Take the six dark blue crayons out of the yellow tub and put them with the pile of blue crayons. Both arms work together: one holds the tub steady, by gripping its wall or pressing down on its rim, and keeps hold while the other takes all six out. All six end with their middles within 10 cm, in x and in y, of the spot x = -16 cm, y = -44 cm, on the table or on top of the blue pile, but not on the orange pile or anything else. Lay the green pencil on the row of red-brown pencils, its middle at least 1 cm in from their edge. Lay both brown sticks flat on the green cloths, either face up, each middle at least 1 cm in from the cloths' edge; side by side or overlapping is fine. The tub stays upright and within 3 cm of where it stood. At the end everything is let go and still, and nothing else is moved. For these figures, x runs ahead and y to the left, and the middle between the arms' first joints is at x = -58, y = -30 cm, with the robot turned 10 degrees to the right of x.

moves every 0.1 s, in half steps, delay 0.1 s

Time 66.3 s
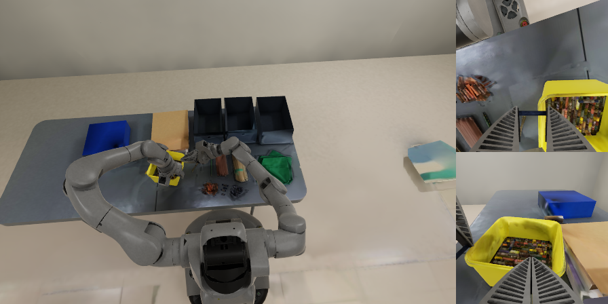C556 R432800440411545502502499600000e544756361 L432797410505597522402500522042e394659339

L571510490508502497504
L573516492508502497500e502520520
L571518490508502497500e504522524
L567524492
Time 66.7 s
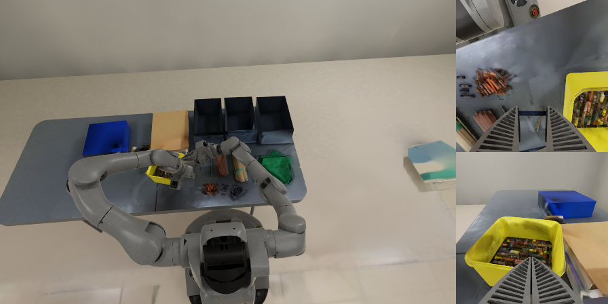C556 R432800440411545502502499600000e544756361 L448798409507595531403500524041e395661342

L570524498504502498500
L566526498504502498500
L566528498504502498500
L568530502
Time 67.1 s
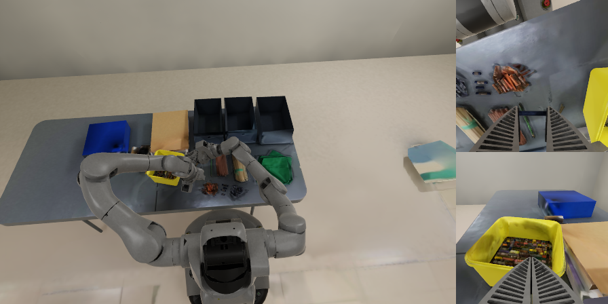C556 R432800440411545502502499600000e544756361 L460801410509594534403500525041e400663348

L566532502500502500500
L562532505502502500500e538536543
L566532508e539540541
L562534505502502500500
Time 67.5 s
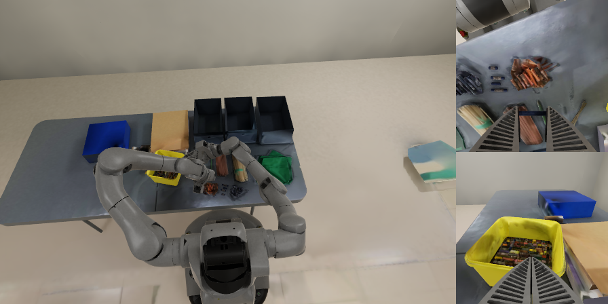C556 R432800440411545502502499600000e544756361 L473806412509593536403500526041e408668357

L562534505
L566532508502502498500
L564532507
L553542511
